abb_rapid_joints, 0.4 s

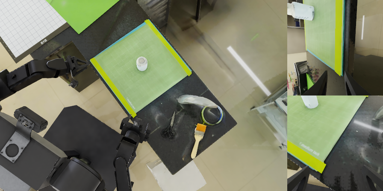R joints 19 43 25 -130 -27 -31 39, 293 -235 57, 77 16 -61, 18 -98 -3, 84. L joints 4 -30 -23 117 -47 -49 -5, 377 121 42, 65 -52 -55, -54 19 -82, 27. Camera 210 -319 1288, 15 10 -98, 54 -84 0
T_ROB_R: MoveAbsJ [18.8,42.6,24.5,-130.1,-27.3,-31.2,38.6], vmax, fine, tool0;
T_ROB_R: g_MoveTo 84.4;
T_ROB_L: MoveAbsJ [4.0,-30.3,-23.2,116.8,-47.0,-49.1,-5.4], vmax, fine, tool0;
T_ROB_L: g_MoveTo 26.7;

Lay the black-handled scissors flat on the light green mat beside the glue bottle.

T_ROB_R: MoveAbsJ [29.4,55.7,12.6,-128.0,-42.4,-24.4,27.4], vmax, fine, tool0;
T_ROB_R: g_MoveTo 85.6;
T_ROB_L: g_MoveTo 27.7;
